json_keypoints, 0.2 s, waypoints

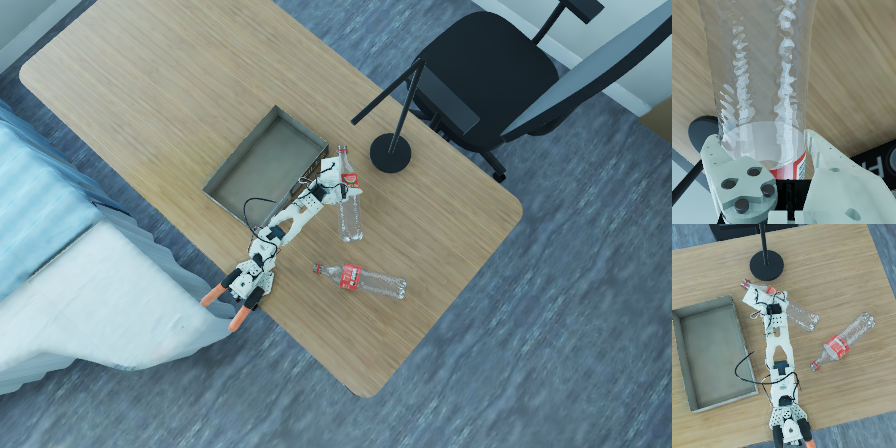R 291 -46 99, 35 -7 -93, -66 69 -30, 62. Camera 40 -228 1191, 16 13 -98, 64 -77 1
{"arm": {"points": [249.0, -37.0, 211.5, 317.8, -73.6, 111.6, 263.8, -17.5, 87.1]}}

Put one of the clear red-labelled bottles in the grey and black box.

{"arm": {"points": [236.3, -8.3, 229.8, 292.2, -28.7, 123.5, 266.5, 2.1, 112.2]}}
